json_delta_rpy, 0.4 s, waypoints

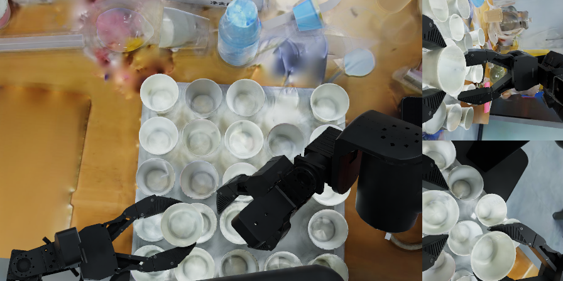R 188 -32 96, -25 40 -88, 83 55 1, 67. L 200 56 116, 17 -96 -24, -98 -17 0, 59. Camera 155 19 1060, 18 -3 -98, -15 -99 0

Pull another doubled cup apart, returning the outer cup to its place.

{"right": {"position": {"x": -2.9, "y": -1.3, "z": -16.8}, "rotation": {"roll": -0.2, "pitch": 0.5, "yaw": -0.1}, "grip": 0.56}, "left": {"position": {"x": 0.0, "y": -0.1, "z": 0.3}, "grip": 0.49}}
